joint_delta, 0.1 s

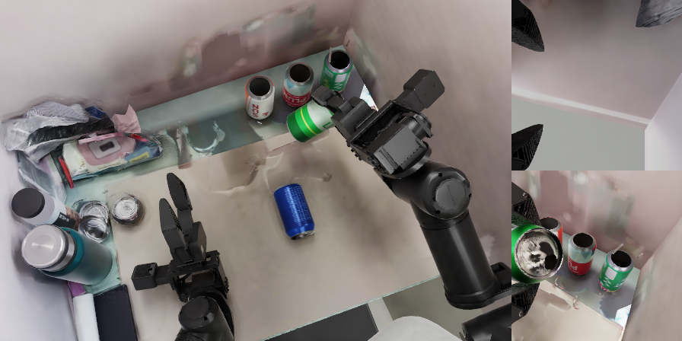R joints -10 -12 4 -115 -98 17 -76, 540 -204 192, 65 8 -76, -67 -43 -61, 62. L joints -14 16 -52 -68 135 -26 -81, 484 131 229, 72 2 69, -68 19 71, 92. Camera 206 55 1023, 29 -10 -95, -33 -95 0

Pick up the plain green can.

R506503486512410508512482 L500500500500500500500501
